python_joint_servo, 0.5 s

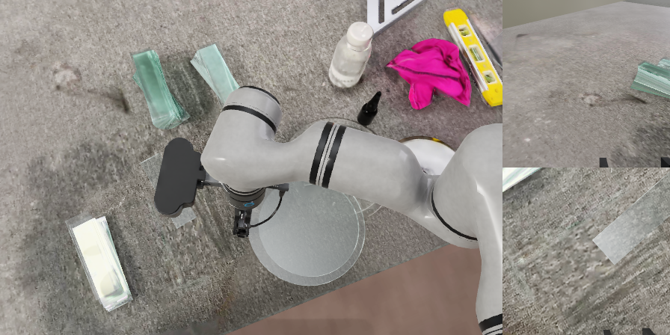R joints 87 103 -137 -61 -99 -83 167, 323 0 16, 0 1 -100, 99 -14 0, 37. L joints -1 -102 24 96 110 105 -123, 335 413 133, 75 -31 -58, -39 -92 -1, 62. Camera 148 -2 705, 36 -1 -93, 0 -100 1
right.servo_j([1.515, 1.797, -2.395, -1.072, -1.724, -1.444, 2.907])
right.gripper.move(0.037)
left.servo_j([-0.026, -1.786, 0.423, 1.684, 1.913, 1.824, -2.147])
left.gripper.move(0.062)

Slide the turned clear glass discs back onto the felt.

right.servo_j([1.512, 1.791, -2.395, -1.075, -1.724, -1.447, 2.909])
right.gripper.move(0.036)
